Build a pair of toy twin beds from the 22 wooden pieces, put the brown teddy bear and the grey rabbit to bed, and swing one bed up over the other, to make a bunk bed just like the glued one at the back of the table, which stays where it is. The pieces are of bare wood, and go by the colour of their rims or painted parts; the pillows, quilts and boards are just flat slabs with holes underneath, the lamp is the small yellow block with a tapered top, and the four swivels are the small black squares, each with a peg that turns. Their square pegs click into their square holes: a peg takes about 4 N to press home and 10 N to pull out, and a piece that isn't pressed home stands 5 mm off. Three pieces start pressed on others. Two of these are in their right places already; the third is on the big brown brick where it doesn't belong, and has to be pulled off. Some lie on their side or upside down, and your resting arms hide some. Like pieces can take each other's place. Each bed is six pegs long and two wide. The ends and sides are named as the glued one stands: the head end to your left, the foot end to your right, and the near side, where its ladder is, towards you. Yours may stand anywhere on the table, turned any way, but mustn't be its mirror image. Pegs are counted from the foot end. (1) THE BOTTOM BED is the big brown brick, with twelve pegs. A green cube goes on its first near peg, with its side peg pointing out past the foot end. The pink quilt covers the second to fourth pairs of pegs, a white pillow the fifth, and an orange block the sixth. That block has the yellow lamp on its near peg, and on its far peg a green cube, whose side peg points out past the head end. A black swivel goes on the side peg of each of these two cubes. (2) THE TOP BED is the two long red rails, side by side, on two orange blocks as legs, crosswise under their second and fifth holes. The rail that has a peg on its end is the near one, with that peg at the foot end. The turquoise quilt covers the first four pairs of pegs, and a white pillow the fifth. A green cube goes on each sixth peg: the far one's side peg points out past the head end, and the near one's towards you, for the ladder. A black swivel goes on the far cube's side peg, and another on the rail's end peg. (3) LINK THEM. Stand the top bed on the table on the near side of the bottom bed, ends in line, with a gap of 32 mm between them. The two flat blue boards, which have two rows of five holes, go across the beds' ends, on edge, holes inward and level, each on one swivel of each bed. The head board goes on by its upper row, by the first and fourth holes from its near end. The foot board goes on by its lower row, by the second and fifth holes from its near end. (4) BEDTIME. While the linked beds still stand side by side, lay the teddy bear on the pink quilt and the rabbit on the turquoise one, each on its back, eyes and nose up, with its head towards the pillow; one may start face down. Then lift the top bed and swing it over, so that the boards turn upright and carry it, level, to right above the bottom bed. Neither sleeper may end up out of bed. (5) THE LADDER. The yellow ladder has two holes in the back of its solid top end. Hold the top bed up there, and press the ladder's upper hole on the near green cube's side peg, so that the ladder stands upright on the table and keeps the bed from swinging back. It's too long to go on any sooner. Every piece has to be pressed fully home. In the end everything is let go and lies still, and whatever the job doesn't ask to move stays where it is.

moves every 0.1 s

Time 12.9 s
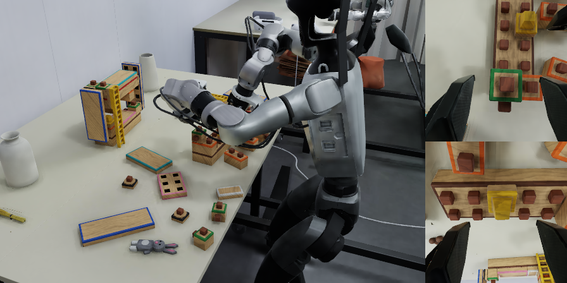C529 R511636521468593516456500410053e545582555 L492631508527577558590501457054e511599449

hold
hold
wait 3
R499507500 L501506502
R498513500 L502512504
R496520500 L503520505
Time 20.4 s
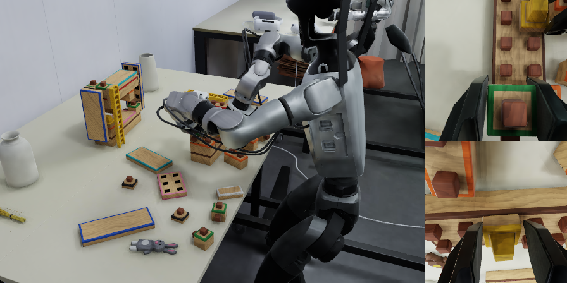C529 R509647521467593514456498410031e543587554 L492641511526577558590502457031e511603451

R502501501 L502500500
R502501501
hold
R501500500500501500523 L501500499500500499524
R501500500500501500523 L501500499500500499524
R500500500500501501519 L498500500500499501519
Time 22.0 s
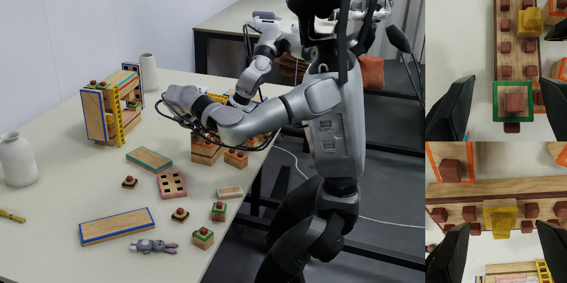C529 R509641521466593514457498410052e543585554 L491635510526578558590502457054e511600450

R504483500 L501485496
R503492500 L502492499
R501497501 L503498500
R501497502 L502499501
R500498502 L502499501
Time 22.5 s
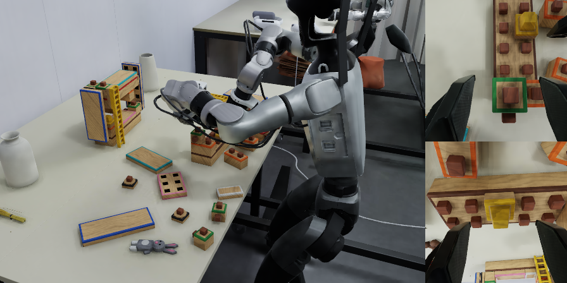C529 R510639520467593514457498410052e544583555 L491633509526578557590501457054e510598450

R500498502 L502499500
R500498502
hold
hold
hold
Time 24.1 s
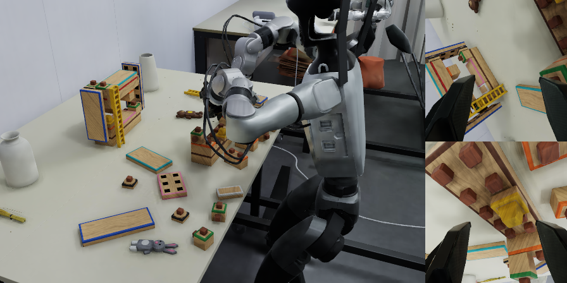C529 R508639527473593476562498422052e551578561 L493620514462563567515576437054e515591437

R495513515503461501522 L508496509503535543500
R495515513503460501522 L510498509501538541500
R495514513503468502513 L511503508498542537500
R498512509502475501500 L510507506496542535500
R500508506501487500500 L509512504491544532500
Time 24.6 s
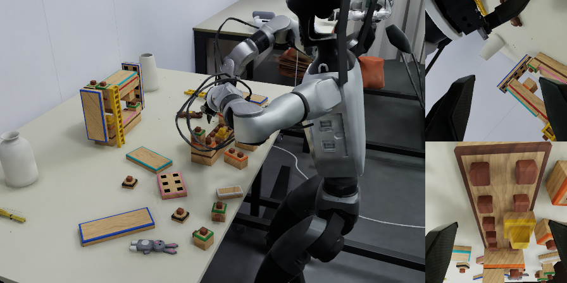C529 R507644531484593467591501458074e550577559 L497617518479541589437563455054e518589433

R502507506501494499500 L508514503488544530500
R502504504 L508518502483544527500
R500501503e496491493 L507521499479542525500
R499501502e495489492 L504524497473539524500
R501502503 L502527496469537523500
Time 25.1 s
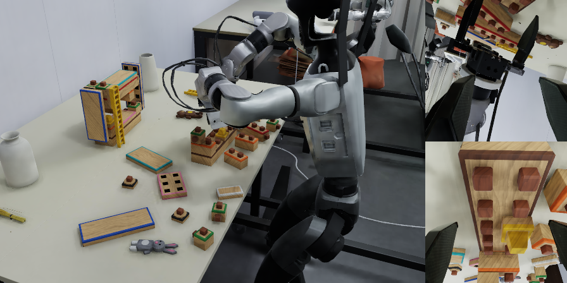C529 R507645532487593467593500463074e548574557 L503620522517562577403523503054e512584445

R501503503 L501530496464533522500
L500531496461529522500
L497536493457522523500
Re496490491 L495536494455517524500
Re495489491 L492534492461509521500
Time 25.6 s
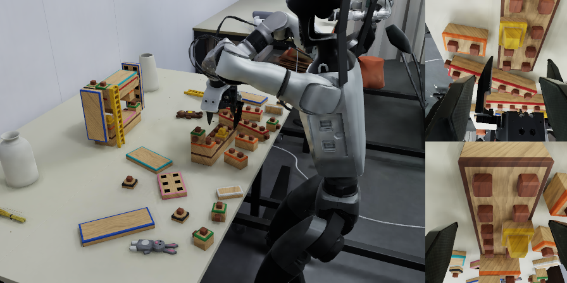C529 R507645532487593467593500462074e548573556 L508632523514597521409505541054e512573472

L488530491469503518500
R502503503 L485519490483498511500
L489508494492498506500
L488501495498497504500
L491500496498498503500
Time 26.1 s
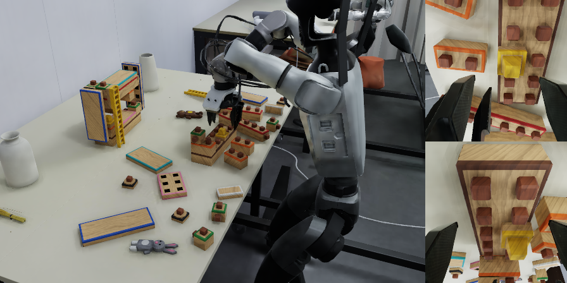C529 R507645533487593467592499462074e547572555 L507638521505600501409504542054e517572484

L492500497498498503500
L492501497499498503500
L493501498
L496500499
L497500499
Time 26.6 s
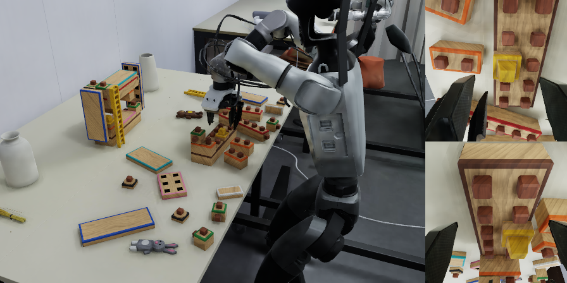C529 R507645533487593467592500462074e547572555 L506639521503600499409503541054e517572484

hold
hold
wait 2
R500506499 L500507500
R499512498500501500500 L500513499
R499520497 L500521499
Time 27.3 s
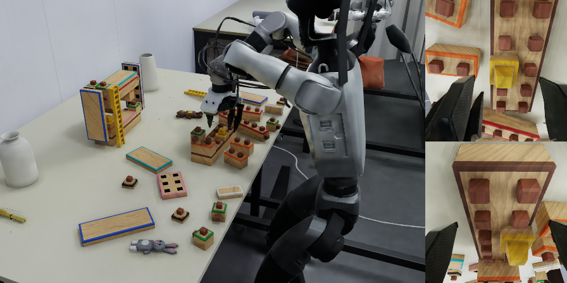C529 R507648532487594467592499462074e546573554 L505641520502600500408502540054e517574484

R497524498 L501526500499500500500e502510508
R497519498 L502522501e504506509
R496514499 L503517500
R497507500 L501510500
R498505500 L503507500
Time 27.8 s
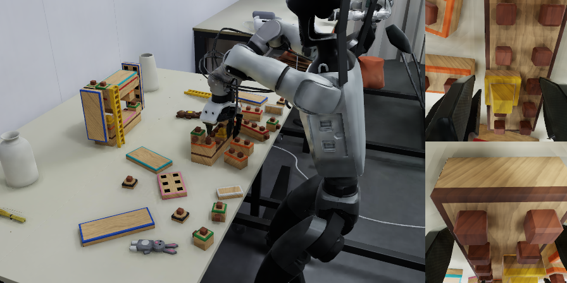C529 R507655531487593467592499461074e543578553 L504648520501600499409501540054e517576486

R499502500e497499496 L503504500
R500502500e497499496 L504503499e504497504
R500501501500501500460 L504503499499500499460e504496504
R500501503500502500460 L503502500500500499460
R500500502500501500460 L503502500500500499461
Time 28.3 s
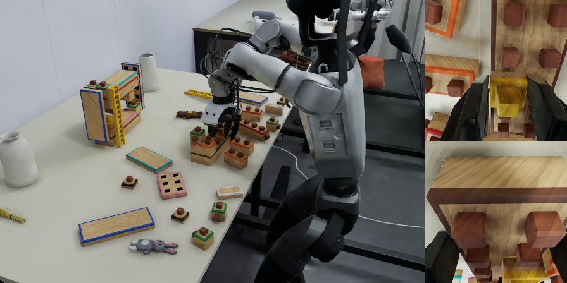C529 R507655531486593467592499461063e543578553 L505649520502600499408502540031e518576487

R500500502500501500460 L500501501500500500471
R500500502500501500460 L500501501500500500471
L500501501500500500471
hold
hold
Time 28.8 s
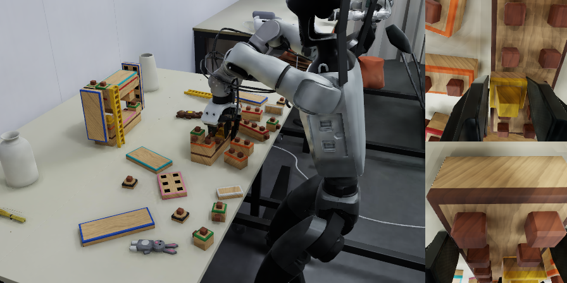C529 R507655531486593467592500461063e543578553 L505649520502600499408502540031e518576488

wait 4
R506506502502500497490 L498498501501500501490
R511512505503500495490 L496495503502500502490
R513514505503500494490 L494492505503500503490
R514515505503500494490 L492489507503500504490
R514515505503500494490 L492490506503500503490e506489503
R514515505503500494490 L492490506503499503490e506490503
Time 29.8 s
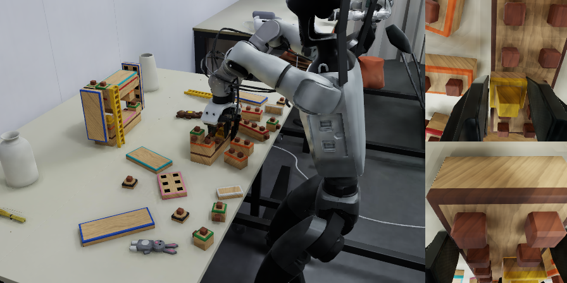C529 R507655531486593466592499460063e543578553 L505649520501600499409502541031e518575488

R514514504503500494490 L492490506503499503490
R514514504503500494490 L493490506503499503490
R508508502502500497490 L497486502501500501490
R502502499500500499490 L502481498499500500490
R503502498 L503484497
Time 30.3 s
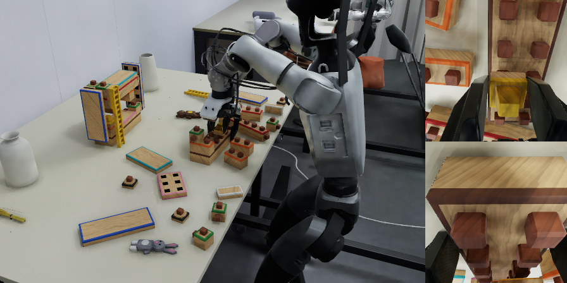C529 R506655531485593467592500460063e543578553 L504644521499600501409499541031e520572488

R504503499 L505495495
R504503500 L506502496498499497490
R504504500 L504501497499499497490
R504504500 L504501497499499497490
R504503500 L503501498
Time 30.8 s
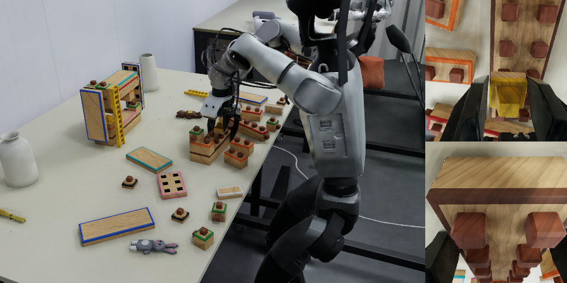C529 R506655531486593467592500460063e543578553 L504643521500600500408500540031e520571488

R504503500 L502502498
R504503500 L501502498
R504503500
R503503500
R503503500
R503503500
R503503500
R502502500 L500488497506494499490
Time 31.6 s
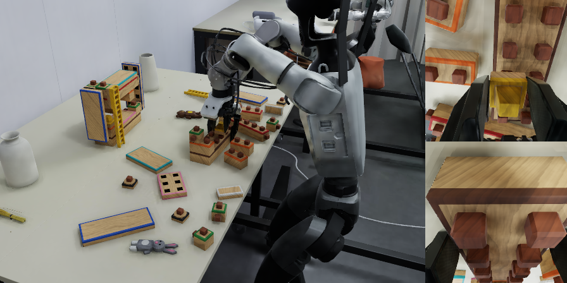C529 R506655531486593467592500460063e543578553 L505644520502600500408501539030e519570485

R501501500500500500490 L499476495512488499490
R500500500 L501463490520475498490
R499500500 L503458488524467498490
R499500500500500500514 L507463485522459497490
R500500500500500500512 L508470485518457496490
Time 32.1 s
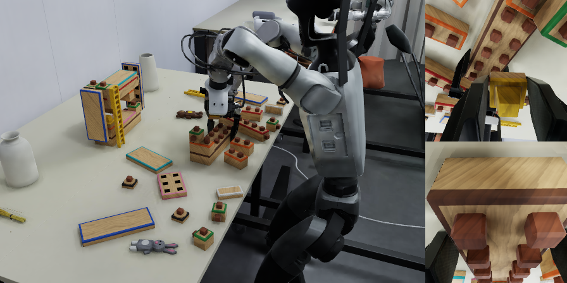C529 R507656532487594467591498459068e543578553 L501628514493595530401496491030e516561466

R500500500500500501510 L507481484510453494490
R496496498 L507488484505452492490
R496487499 L504500481496451488490
R497479500 L502508478490450485490
R498473503 L501522478485456481490e492510514
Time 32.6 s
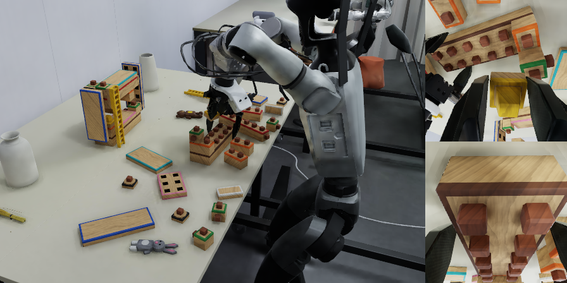C529 R507652532486594468591500459074e544576553 L501626505485597520432504427030e518558459

R501475503 L500531480483461480490e486520518
R501484501 L500530488488475485490
R500492499 L500522496494486492490
R499497499 L499511499498495498490
R498497499 L501505501
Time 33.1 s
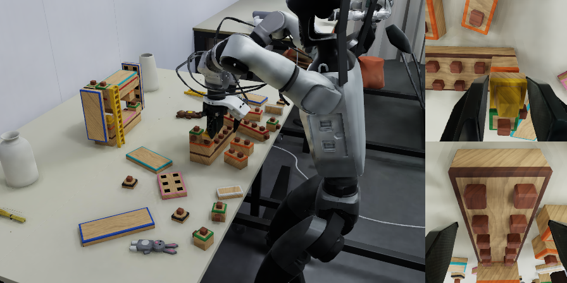C529 R508648533487594468592499460074e546572554 L501636500498600504457502410030e514564464

R497497499 L501501502
R497496499 L502500502
R497497499 L502500501
R498498500 L502500501
L502500501
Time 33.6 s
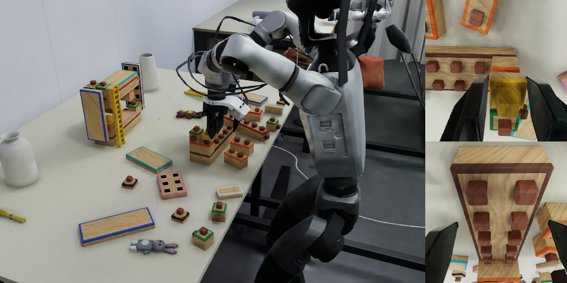C529 R507647533486594468591500460074e546572554 L501637500497600503457502410030e514565464

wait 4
L498501502
L496502503499500499490
L494502503
L494501503
L495500501
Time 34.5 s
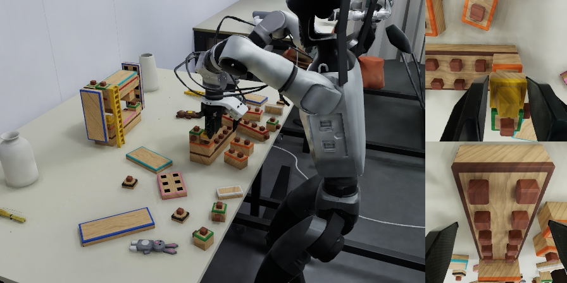C529 R507647533486593467591500459074e546572554 L500637501498600503457502410030e514566466

L498500501
hold
hold
hold
L500502500499500498490
L500503499498499497490
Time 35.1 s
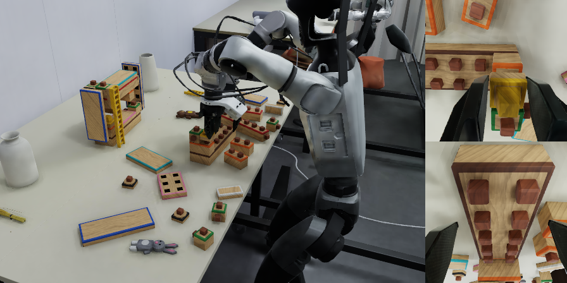C529 R507647533486593467591500459074e546572554 L500638501499600502457501410030e513566466

L500503499
L499502500
L499503499
L499504499
L500504499
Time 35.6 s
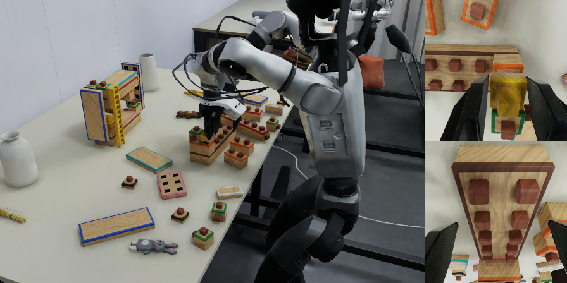C529 R507647533486593467591500459074e546572554 L500638501501600501458501409030e513567467

L500504498
L500504498
L500504498
L500504498
L500504498
L500503498
L500503498
L500504498
L500503498
L501503498
L501503498
L501504498
L501501498
L501499499499500498490
L501500498
L500500498
L500501498
L500501498
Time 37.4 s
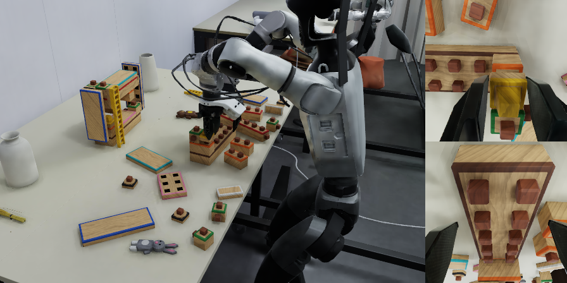C529 R507647533486593467591500459074e546572554 L500638501502600500458501409030e513568468

L500502498
L500501500
hold
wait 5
L501505499499500500490
L502510498498500499490
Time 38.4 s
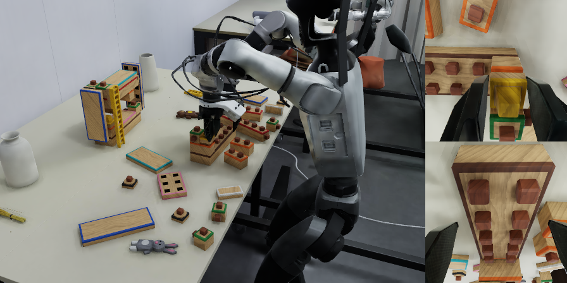C529 R507647533486593467591500459074e546572554 L500640501502600500458501409030e513568468

L503511497
L504510496498500498490
L504508496
L503506496
L503506496
L503506496
L501503499500499499490
L499500501501499500490
L500501501501499500514
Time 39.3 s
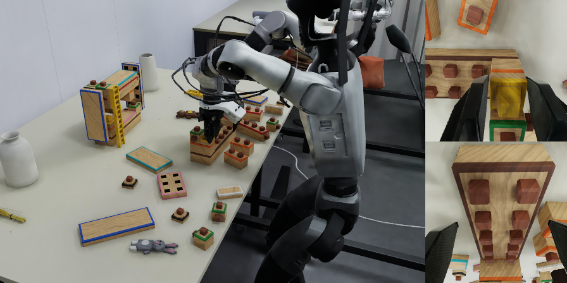C529 R507647533486593467591500459074e546572554 L500641501502600499458500409031e512569468

L500501501501499500513
L500501501501499500510
hold
hold
hold
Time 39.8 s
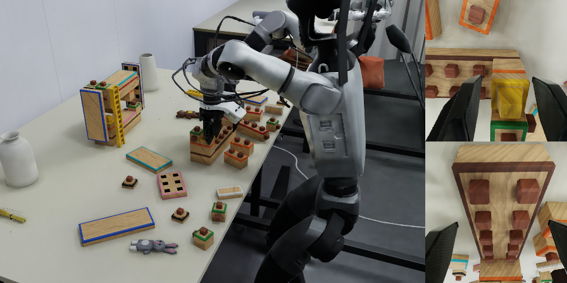C529 R507647533486593467591500459074e546572554 L500641501502600500459501409042e513569468

L499491499
L500482500
L500475500
L501474502
L501482501
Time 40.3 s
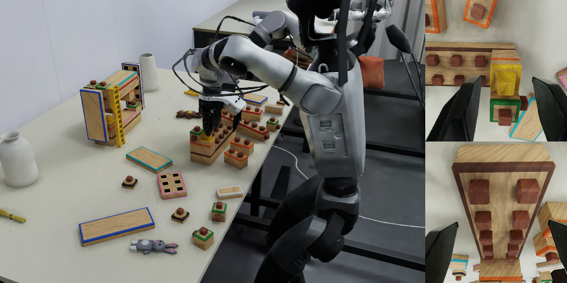C529 R507647533486593467591500459074e546572554 L500634501502600500458501409042e514566467

L501491501
L500497501
L500498501
L500497501
L500498501
hold
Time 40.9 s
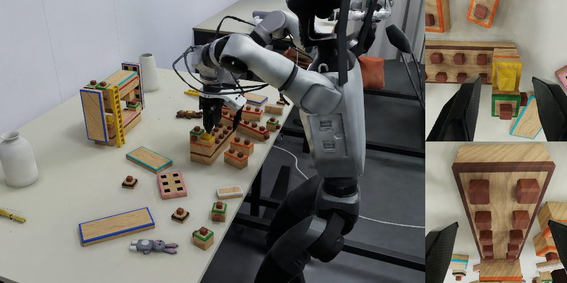C529 R507647533486593467591500459074e546572554 L500633501502600501459501409042e514566466

hold
hold
Le494511492
Le489523485
L500499502e486533482
L500496505e488535486
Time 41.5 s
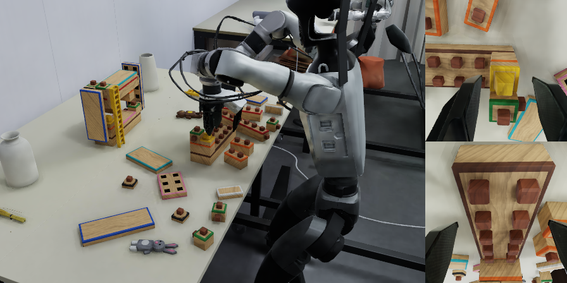C529 R507647533486593467591500459074e546572554 L501634501504600499458501409042e511572463

L499495504e491533489
L497496500
L495496498
L497500495
L499503495
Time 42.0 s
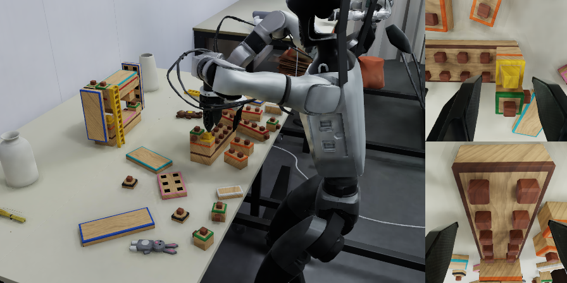C529 R507647533486593467591500459074e546572554 L500632502502600501458501409042e509578460

L499502497
hold
hold
hold
hold
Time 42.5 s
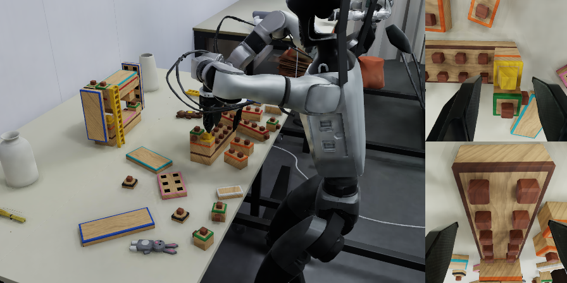C529 R507647533486593467591500459074e546572554 L500632501502600501458502409042e509579459

hold
L502497494500490500500
L504494489500481500500
L508492480500465499500
L512493476499455498500e512479469
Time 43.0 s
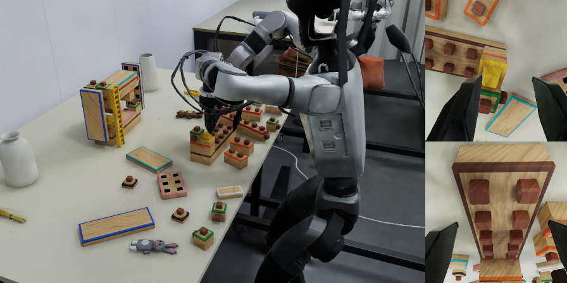C529 R507647533486593467591500459074e546572554 L500630496501600502486502401042e511577453

L513497470499447498500e515479468
L515504470499445498500
L515513466499443497540
L513514467499444499540
L512517466498444499526
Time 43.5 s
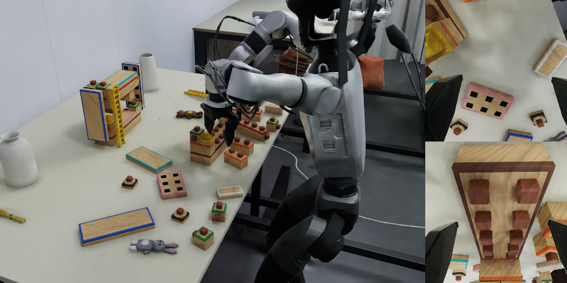C529 R507647533486593467591500459074e546572554 L505631483500600503565502424078e517572440

L511519466498444499506
L511523466498445499500
L510525466498446500500
L510526469497452500500
L509524473498457500500
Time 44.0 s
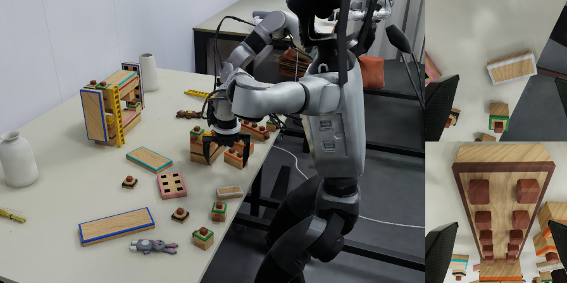C529 R507647533486593467591500459074e546572554 L509642469498600501600502494081e518578434

L507519481499468500500
L505516487500477500500
L503509494500488500500
L503505498500495499500e501497499
L503503499e500496501
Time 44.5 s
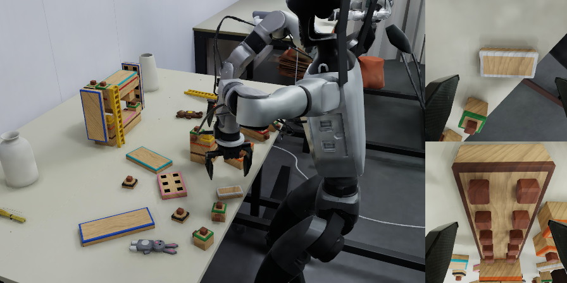C529 R507647533486593467591500459074e546572554 L510646465496600500598503521081e520581431

L504503498
L505504497
L503502498
L502502498
L502502499
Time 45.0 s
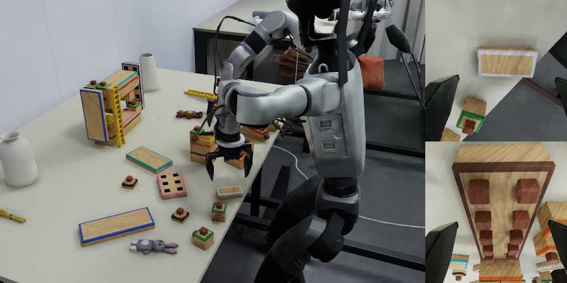C529 R507647533486593467591500459074e546572554 L510647464498600500598502521081e520580432

hold
hold
hold
hold
R498494494491504502500 L500506500
R496488488482507503500 L500513500
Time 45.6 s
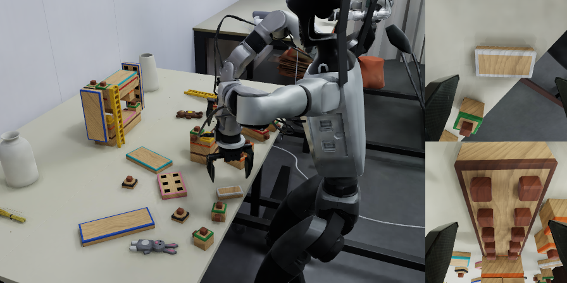C529 R506646533483592463590499457074e547573555 L511649464499600500598501522081e520581432

R493477480467515506500 L500520500
R490470474457520508500 L498524501
R485461477452525510500 L497520501
R482457482452527510500 L496515501
R479452493453531510500 L496508500
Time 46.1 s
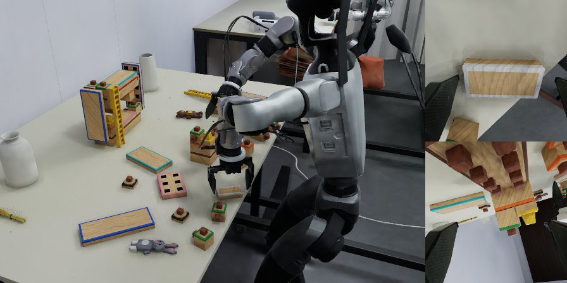C529 R502633526455553429571473435074e557579565 L512657464499600500598501521081e518585433

R480452503454533508500 L497505500
R480453514455535507500 L498502500
R482457524456537505500
R484461535457539503500 L499500501500500500460
R487465541458540501500 L499500500500500500460
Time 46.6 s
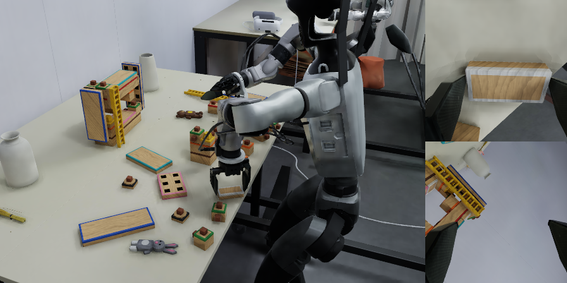C529 R494617536415507448535433434074e567585569 L511658464499600500598501521065e518585433

R493474547458540498500 L499500500500500500460
R498480552458540496500 L499500500500500500460
R505490554458539494500 L498500500500500500460
R510495554458538493500e518504502 L499500500500500500460
R517503553457537491500e519501502
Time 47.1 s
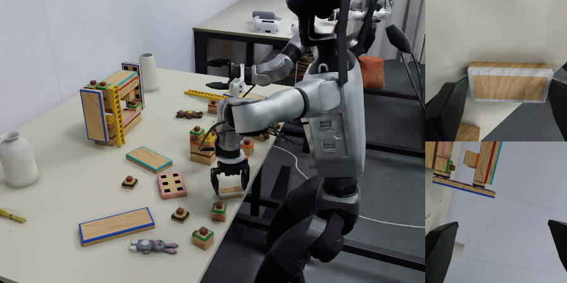C529 R494611561400501507497403477074e574586571 L511658464500600500598501522063e518585433

R520505549456535491500
R524507543456533491500 L499494500
R529515539454532490500 L499488501
R533519531452529490500 L490475512507500505490
R534521524450526490500 L483465523514500508490
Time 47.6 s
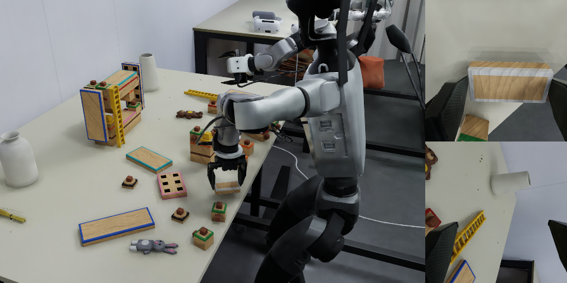C529 R507616582418536544487412546074e583581570 L508653466494600503597505522063e519583432

R534521513448522491500 L471457538525499514490
R534520506446519492500 L463454549533499519490
R531517493444513493500 L455450554539495524490
R528514487444509494500 L453445555543493525490
R520509483453504497500 L452442550544487525490
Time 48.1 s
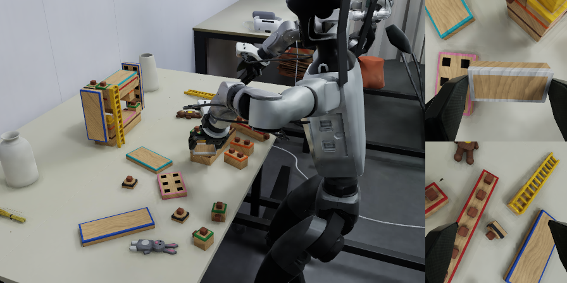C529 R521625584436575517495474596074e591575567 L491634485464581547591519536063e525580427

R516506484463501498500 L450439544545483524490
R509504489479499499500 L457448548540488515490
R504501495491500500500 L465458552534496508490
R502500498 L489482556516515497490
R501501499 L506499552500528492490
